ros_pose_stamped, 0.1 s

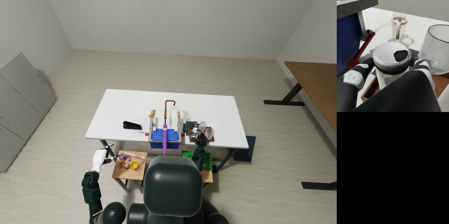R 619 -179 87, 81 49 -31, 52 -85 2, 51, tips 10 62 189, 26 129 188, 7 87 132, -14 98 127, -34 112 121. L 365 382 157, 68 -64 -35, 73 53 44, 70, tips 7 84 192, -3 154 195, 15 94 146, 37 102 140, 57 114 132. Camera -41 1 1134, 62 4 -78, 10 -99 2
right_pose: {position: {x: 0.6187, y: -0.1793, z: 0.0870}, orientation: {x: -0.777, y: -0.226, z: -0.568, w: 0.151}}
right_gripper: {position: 0.0507}
right_thumb: {thumb_x: 0.0100, thumb_y: 0.0618, thumb_z: 0.1894}
right_index: {index_x: 0.0258, index_y: 0.1289, index_z: 0.1879}
right_middle: {middle_x: 0.0071, middle_y: 0.0872, middle_z: 0.1315}
right_ring: {ring_x: -0.0145, ring_y: 0.0982, ring_z: 0.1268}
right_little: {little_x: -0.0337, little_y: 0.1123, little_z: 0.1211}
left_pose: {position: {x: 0.3647, y: 0.3822, z: 0.1568}, orientation: {x: 0.478, y: 0.670, z: -0.077, w: 0.563}}
left_gripper: {position: 0.0704}
left_thumb: {thumb_x: 0.0074, thumb_y: 0.0838, thumb_z: 0.1919}
left_index: {index_x: -0.0032, index_y: 0.1543, index_z: 0.1947}
left_middle: {middle_x: 0.0152, middle_y: 0.0936, middle_z: 0.1457}
left_ring: {ring_x: 0.0370, ring_y: 0.1023, ring_z: 0.1398}
left_little: {little_x: 0.0572, little_y: 0.1137, little_z: 0.1315}

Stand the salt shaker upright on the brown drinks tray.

right_pose: {position: {x: 0.6187, y: -0.1803, z: 0.0868}, orientation: {x: -0.778, y: -0.223, z: -0.568, w: 0.149}}
right_gripper: {position: 0.0622}
right_thumb: {thumb_x: 0.0102, thumb_y: 0.0603, thumb_z: 0.1895}
right_index: {index_x: 0.0265, index_y: 0.1311, index_z: 0.1881}
left_pose: {position: {x: 0.3647, y: 0.3822, z: 0.1569}, orientation: {x: 0.478, y: 0.669, z: -0.076, w: 0.563}}
left_gripper: {position: 0.0745}
left_thumb: {thumb_x: 0.0075, thumb_y: 0.0840, thumb_z: 0.1918}
left_index: {index_x: -0.0032, index_y: 0.1541, index_z: 0.1948}
